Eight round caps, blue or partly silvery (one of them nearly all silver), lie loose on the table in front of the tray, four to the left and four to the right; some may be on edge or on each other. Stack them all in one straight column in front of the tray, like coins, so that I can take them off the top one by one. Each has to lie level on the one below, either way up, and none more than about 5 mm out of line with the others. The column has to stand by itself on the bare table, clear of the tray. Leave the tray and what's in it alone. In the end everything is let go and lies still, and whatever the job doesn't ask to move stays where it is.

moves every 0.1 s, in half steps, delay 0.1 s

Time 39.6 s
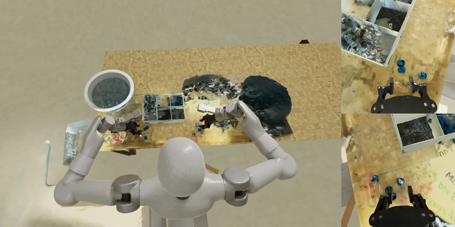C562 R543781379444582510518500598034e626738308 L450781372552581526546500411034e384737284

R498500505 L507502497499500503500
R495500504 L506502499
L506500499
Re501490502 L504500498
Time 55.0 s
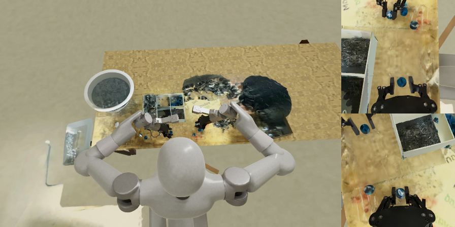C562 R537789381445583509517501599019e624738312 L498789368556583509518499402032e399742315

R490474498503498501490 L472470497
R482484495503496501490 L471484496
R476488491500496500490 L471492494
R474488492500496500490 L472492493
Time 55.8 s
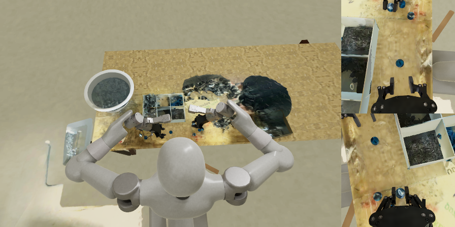C562 R530783378444583507513500599019e622736316 L486784366556582509518499402032e392737308

R473498490500494500490 L470494497
R473500490 L472496493
R473500490500496500490 L472496493
R474500488500494500490 L472496493
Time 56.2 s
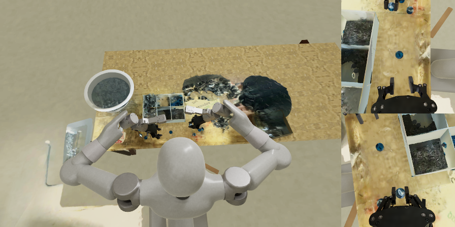C562 R524782376444583505510500600019e620737319 L480783365556582509518499402032e388733303

R473500490 L472496493
R473500490500496500490 L471496494
R473500489500494500490 L471496494
R473502489 L471498494
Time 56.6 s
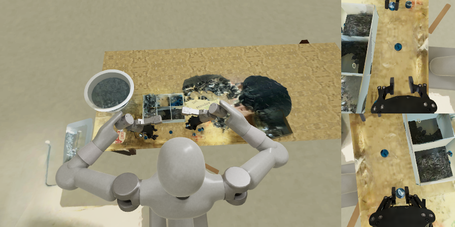C562 R520782375444583504507500600019e618737321 L475782364556582509518499402032e386731299

R473502489500496500490 L472498493
R473502490500494500490e491494513 L472498493
R475502489e490492516 L472498493
R477500493500496500490 L472500493
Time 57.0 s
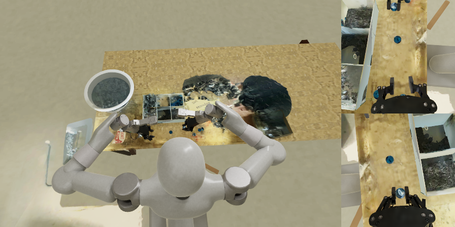C562 R515782373444583502504500600019e616738324 L469781362556582509517499402032e384728294

R484502494 L482500495
R484502494 L483500497
R484504494500498500490 L480500496
R481504491 L479502497
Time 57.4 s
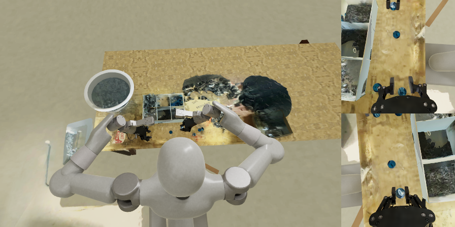C562 R512782372444583501502500600019e614738326 L465781361556582509517499402032e383727291

R482504491500496500490 L480502496
R485504492 L481500498
R486504493 L483500497
R489502496500498500490 L487500500
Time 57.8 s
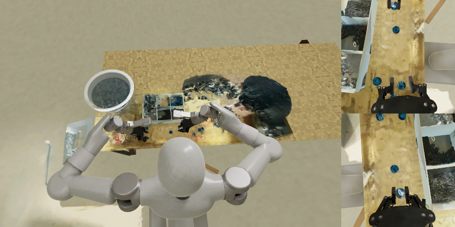C562 R509782371444583500501500600019e612738327 L461781361556582510517500402032e382726288

R489502494e497488508 L488502499
R491504495500496500490e497486508 L488502499
R493502499 L488502497
R493502499 L490502498
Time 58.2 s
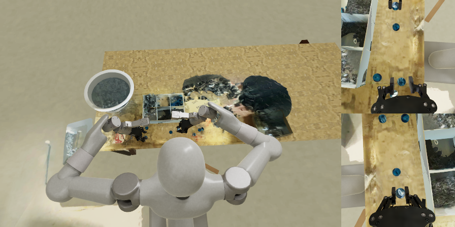C562 R507783370443582499499500600019e612737328 L459781360556582510517500402032e382725287

R492502497 L490502498
R495504498 L490502498
R494504496 L491504500
R494504496 L493504499
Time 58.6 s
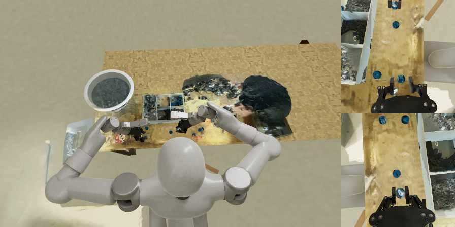C562 R506783370443582499499500600019e611737329 L458781360556582510518500402032e382725285

R493504494500498500490 L493502499
R493504494e498490505 L492502497
R494504496e498488505 L493502499
R497500499 L495504498
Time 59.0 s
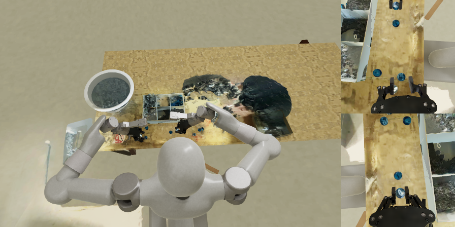C562 R504783369443582499498500600019e611737330 L457781360556582510518500402032e382724285

R496500500 L495504498
R494502496500498500490 L492504497
R494504496 L492502497
R495504498 L492502497
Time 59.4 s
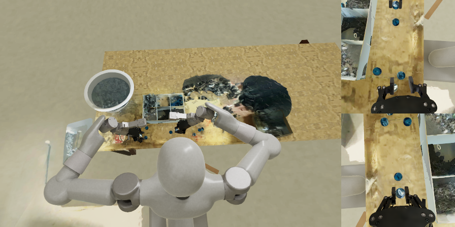C562 R504783369443582499497500600019e610736330 L455781360556582510518500402032e381724284

R495502498 L495504498
R497502499 L495504498
R497502499e500488504 L497502499
Re500488504
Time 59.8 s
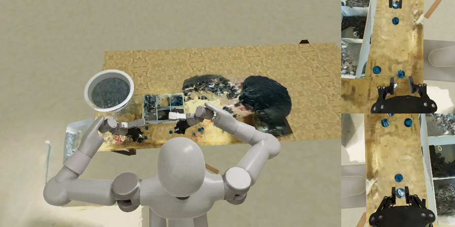C562 R503783368443582498497500600019e610736330 L455781359556582510518500402032e381724283

hold
hold
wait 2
R488504499 L505510502
R477504498 L511520504
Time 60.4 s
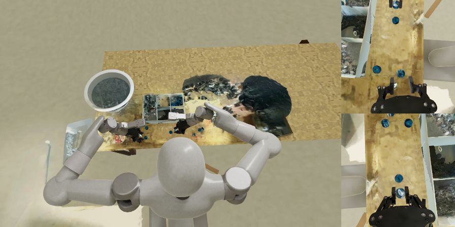C562 R502783369443582499497499600019e609735331 L455782360556583510518500402032e381724284

R471502496 L512522503
R471504496 L513520500
R470508497 L514520502
R479506497 L512514501
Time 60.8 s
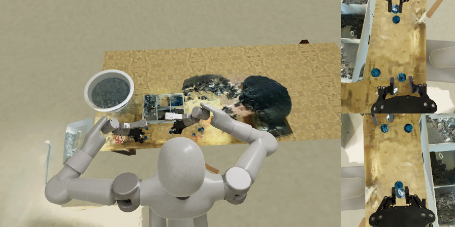C562 R497784369444583499497499600019e606736333 L457786360556583510518500402032e382725285

R487508495e491492509 L509512500
R490512498e493490508 L507512501
R494508501 L507510501
R496504500 L505506502
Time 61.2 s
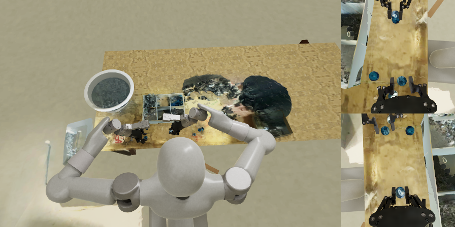C562 R495786368443582499497500600019e605736335 L459788360556583509518499402032e382726286

R497502499500498500515 L503504501500500500478
R499502498500498500515 L502502499500500500478
R500500500500498500512 L500500500500500500485
L500500500502500499491
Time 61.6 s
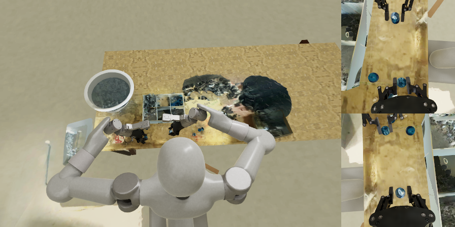C562 R495786368443582498496500600033e604736335 L459789360556583509517499402020e382727287

L500500500502500499491
L500500500500500500491
hold
R511484499 L500486500
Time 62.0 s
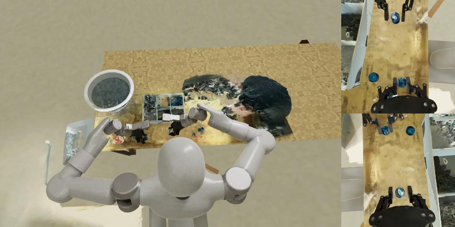C562 R495786368443582498496500600033e605735335 L459789360556582510517500402020e382727287

R522466501 L500472500
R529470502 L509470505
R529484502 L519478507
R530494497 L525482506
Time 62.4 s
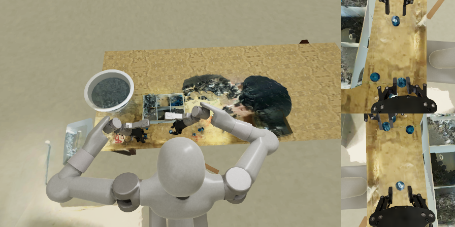C562 R499782368444583498496500600033e608733333 L460786360555583509518499402020e382726287

R528494498 L523484507
R528496498 L523486507
R528496498e522480485 L525488506
R530496499e523480483 L528488507
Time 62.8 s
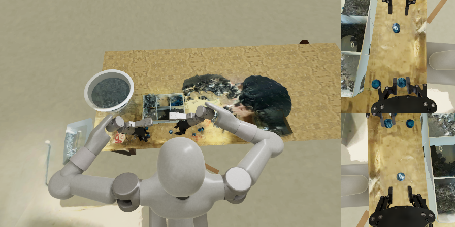C562 R505782367443582497496500600033e612731330 L465783361555583509518499402020e383728291

R529496502 L525490506
R528498498 L525490506
R529498495 L526490508
R531498496 L528490507
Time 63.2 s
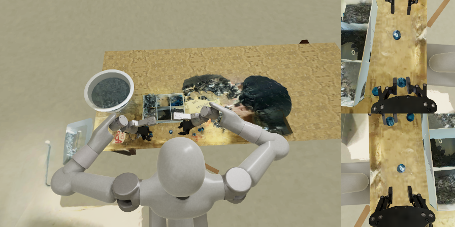C562 R510781367443582498496500600033e616728327 L469783362555583509518499402020e384729294

R528498498 L525490506
R528500498 L525492506
R530500497 L528492507
R531500496 L528492507
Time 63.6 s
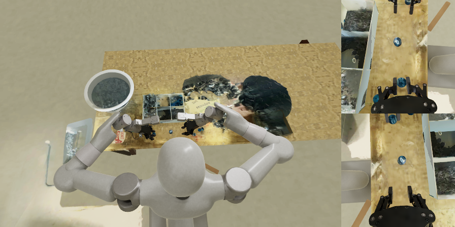C562 R516781366443582498496500600033e619727323 L473782363555583509518499402020e386730297

R528498498 L525492506
R528500498 L525494506
R530500497 L526494508
R531500495 L526494508
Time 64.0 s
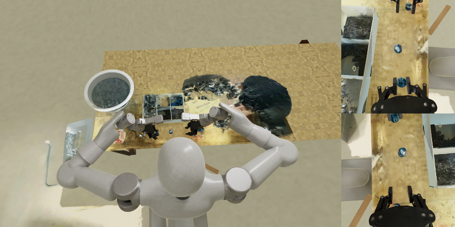C562 R522781366443582498496500600033e623726318 L479781364556583509517499402020e388732302

R527500496 L523494507
R525500497 L521494508
R523500498 L519496507
R521502497 L519496507
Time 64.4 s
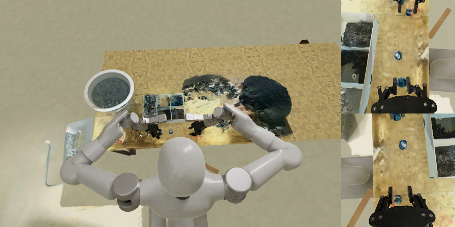C562 R527781365443582498496500600033e625725315 L483781365556583509517499402020e389733305

R519502498 L516496506
R516502497 L513496505
R514502498 L511498506
R512502497 L511498506
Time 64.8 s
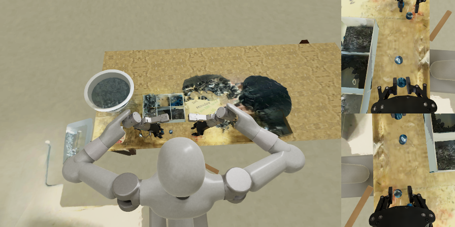C562 R530781365443582498496500600033e627724312 L485781366556583509517499402020e391734307

R512502497 L509498505
R511502495 L509498505e502490508
R509502496 L509498505e502488508
R509504496 L507498506
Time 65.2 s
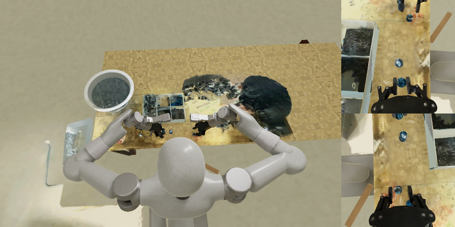C562 R532781365443582498496499600033e628724311 L487781366556582509517499402020e391734309

R507504497 L506498504
R507504497 L506498504
R507502497 L506498504
R507502497 L506498504
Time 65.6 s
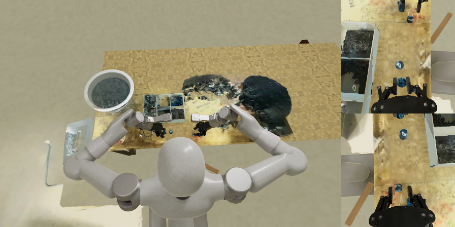C562 R534781365443582498496500600033e628724310 L488781367556583509517499401020e392733310

R505502497 L505498502
R505504497 L505498502
R507504497 L505498502
R507502497 L505498502e501488506
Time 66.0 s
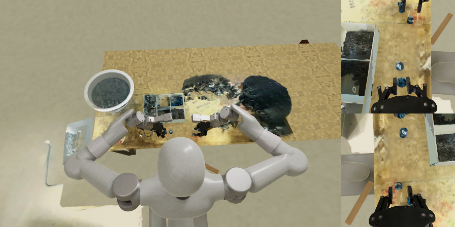C562 R535781365443582498496499600033e629724309 L489781367556583509517500402020e392733310

R505502497 L506498504e501486506
R505502497 L503498505
R505504497 L504498505
R507504497 L506498504
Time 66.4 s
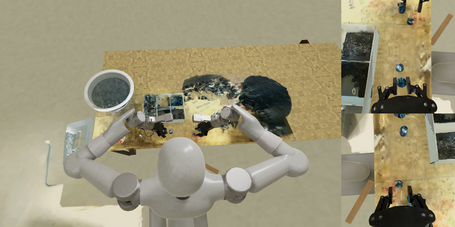C562 R535781365443582498496499600033e629723308 L490781367556583509517499402020e393732311

R505502497 L504498503
R504502498 L504498503
hold
hold
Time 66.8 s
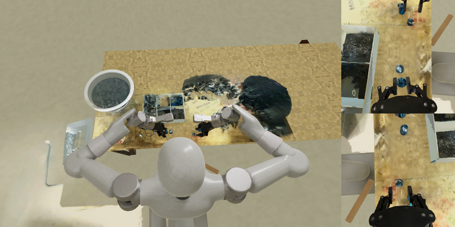C562 R536782364443582498496500600033e629723308 L491781367556583509517499401020e393732312

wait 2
R495510498 L511498504
R487520500 L522500505
R484520499 L524500504
R484520499 L524502504
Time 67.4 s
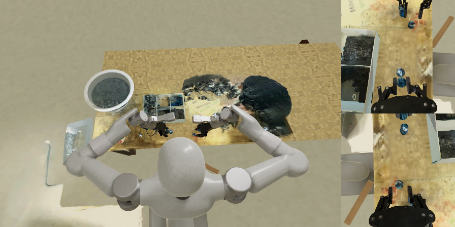C562 R535784364443582498496500600033e629724308 L493781368556583510517500402020e395733314

R484524499 L525506506
R486522498 L520510504
R488516499 L512514501
R494510501 L506514499e500490504
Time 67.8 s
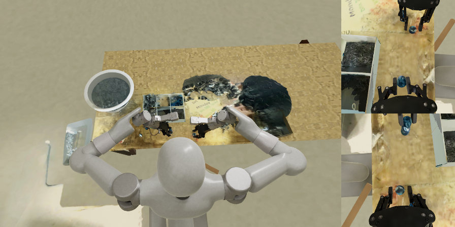C562 R532788364443582498496500600033e628725310 L498782369556582510517500402020e397734317

R496506500 L502510499e499486503
R496504502500502500478 L496502502501500502514
R498502501500502500478 L498500501501498502514
R497500499500500500485 L500500500500500500511
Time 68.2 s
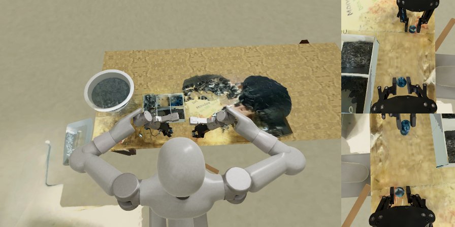C562 R532789364444583498497500600018e627726311 L498784369555583510518500402031e397733317

R497500499500500500493
R497500499500500500493
R499498498500500500493
hold
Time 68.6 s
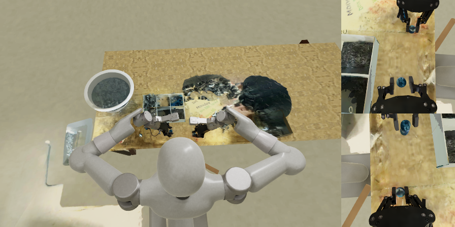C562 R531789364444583498497500600018e627726311 L498784369556582509517499402033e397733317

R500486500 L488484499
R501472502 L477466498
R493472503 L472472497
R487480506 L472486497
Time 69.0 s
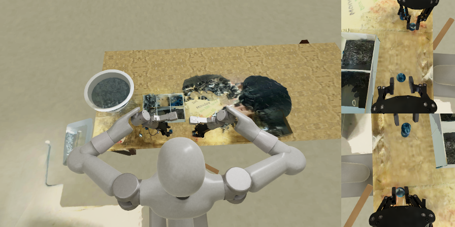C562 R531786364444583498497500600018e627725311 L495781368556583509517499402033e395731316

R484486503 L471496496
R484486503 L470496497
R486488504 L473496495
R485488505 L474498497
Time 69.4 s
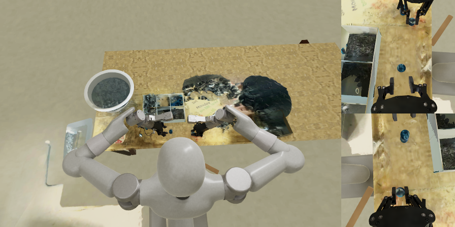C562 R529784364444583498497500600018e626725313 L489779368556583509517499402033e392729311

R483490506 L473500495
R481490507 L471500496
R483490506 L471498496
R485490505 L474498497
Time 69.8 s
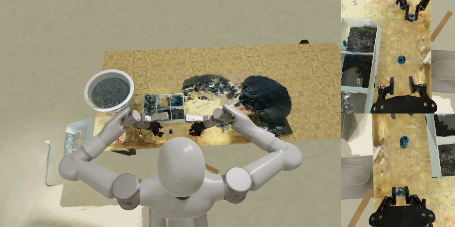C562 R525782365444583498497500600018e625726316 L483779367556583509517499402033e389727307

R485492505 L473500495
R483492506 L473500495
R481492507 L471500496
R481492507 L471500496
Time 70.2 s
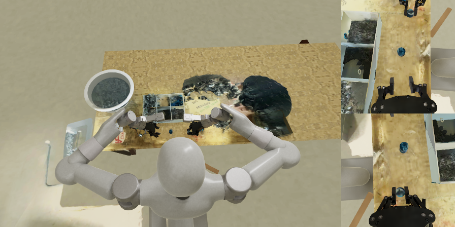C562 R522781365444583498497500600018e623726318 L478779366556582509517499401033e387726303

R483492506 L472500497
R483492506 L472500497
R483492506 L471500498
R483492506 L468502497
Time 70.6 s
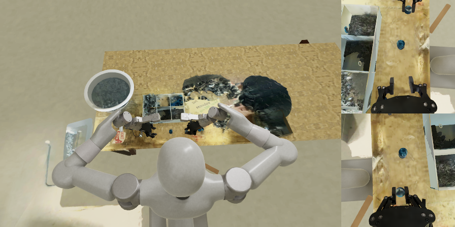C562 R519781366444583498497500600018e621726320 L473779366556582509517500401033e386725299

R481494507 L468502497
R483494506 L472502497
R482494504 L472502497
R483494506 L472502497
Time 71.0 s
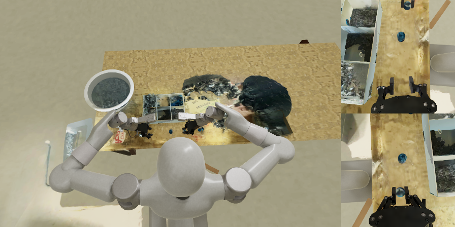C562 R515780366444583498497500600018e619727323 L467780365556582509517500401033e384724295

R481494507 L470502497
R481494507 L470502497
R482494504 L472502497
R484494503 L472504497
